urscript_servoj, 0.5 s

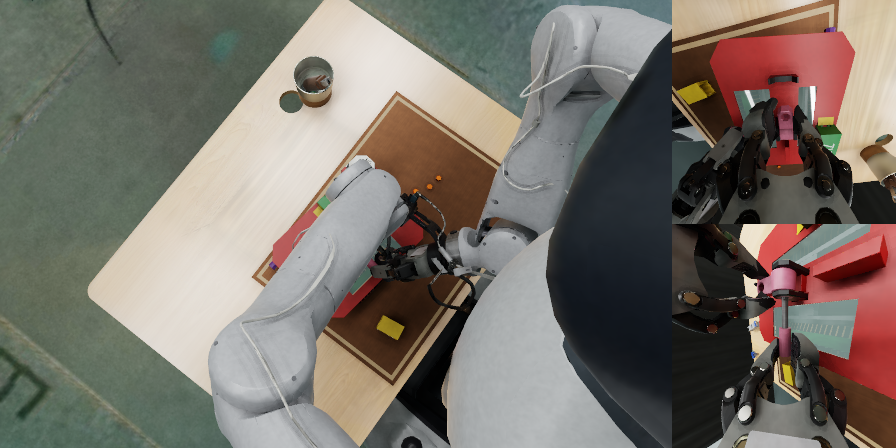R joints -36 -63 -48 -92 43 -9 -56, 223 -18 83, 60 58 -55, -8 -65 -76, 15. L joints 18 -98 31 -65 -154 13 68, 303 7 98, 5 26 -96, 98 -18 0, 20. Camera 224 105 1109, 10 -14 -98, -80 -60 0
servoj([-0.6215, -1.1064, -0.8344, -1.6111, 0.7548, -0.1566, -0.9737]) # right
rq_move(223) # right
servoj([0.3076, -1.7023, 0.5407, -1.1276, -2.6841, 0.2301, 1.1844]) # left
rq_move(213) # left

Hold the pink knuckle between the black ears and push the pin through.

servoj([-0.6022, -1.0903, -0.8469, -1.6361, 0.7523, -0.1554, -0.9637]) # right
rq_move(255) # right
servoj([0.3073, -1.7014, 0.5419, -1.1329, -2.6845, 0.2258, 1.1853]) # left
rq_move(255) # left
